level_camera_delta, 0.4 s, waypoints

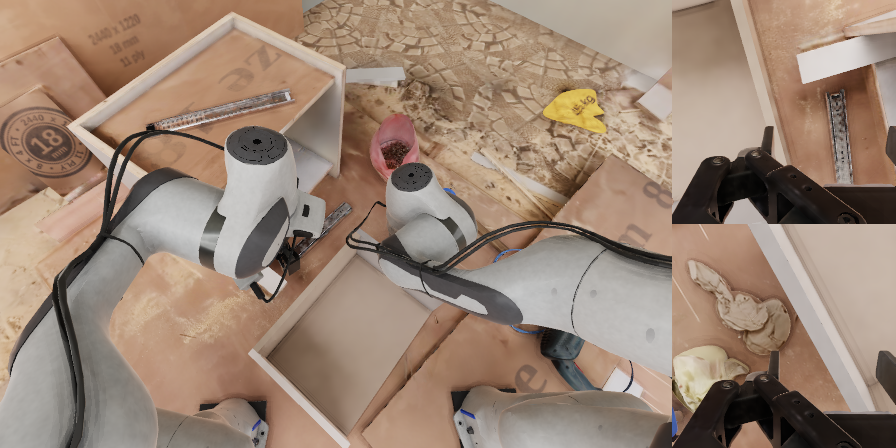R 193 791 308, 16 99 -3, -93 14 -34, 72. L -112 635 251, -8 100 1, -59 -5 80, 81. Camera 984, 2 89 45, 100 -2 0

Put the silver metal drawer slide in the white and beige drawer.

R424507564521555501501 L478372602507526494499
